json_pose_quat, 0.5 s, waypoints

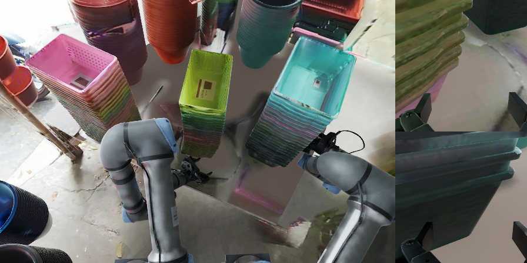R 631 -586 74, 76 51 -40, 56 -83 0, 88. L 475 -74 69, 49 -70 -53, -82 -58 1, 87. Camera 71 0 1188, 47 -3 -88, -4 -100 2
{"right": {"position": [0.631, -0.586, 0.074], "rotation": [0.161, -0.800, -0.244, -0.524], "gripper": 0.088}, "left": {"position": [0.475, -0.074, 0.069], "rotation": [0.229, 0.778, -0.398, 0.430], "gripper": 0.087}}

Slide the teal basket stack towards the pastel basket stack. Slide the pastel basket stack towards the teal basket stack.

{"right": {"position": [0.640, -0.578, 0.084], "rotation": [0.170, -0.793, -0.258, -0.525]}, "left": {"position": [0.480, -0.074, 0.063], "rotation": [0.224, 0.775, -0.396, 0.438]}}
